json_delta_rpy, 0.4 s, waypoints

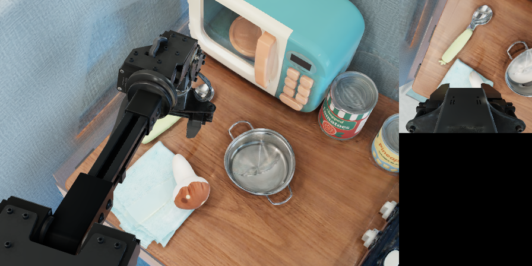R 318 142 109, -6 5 -100, 51 -85 -8, 46. Camera 85 -103 770, 33 28 -90, 65 -76 0

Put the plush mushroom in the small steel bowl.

{"arm": {"position": {"x": -17.4, "y": -29.7, "z": -19.7}, "rotation": {"roll": -2.6, "pitch": -2.7, "yaw": 27.0}, "grip": 0.81}}
